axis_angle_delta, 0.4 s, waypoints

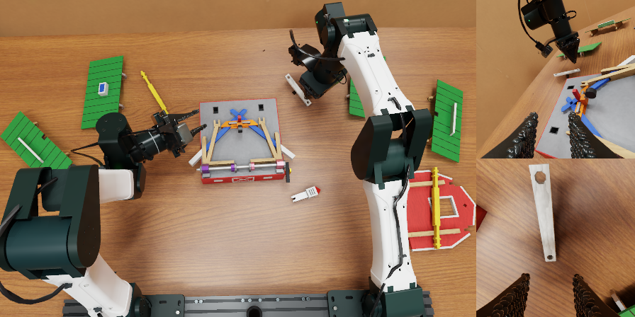R 522 -173 60, 8 8 -99, 64 -77 -1, 36. L 400 118 146, 51 -86 -11, -77 -39 -49, 28. Camera 67 33 789, 35 0 -94, -2 -100 0

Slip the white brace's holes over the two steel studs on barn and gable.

right position: 0.1 0.6 0.2; rotation: -0.42 -0.19 0.89 2.0; gripper: 3.6
left position: -3.2 -0.1 1.1; rotation: 0.05 -0.76 -0.65 7.7; gripper: 2.8
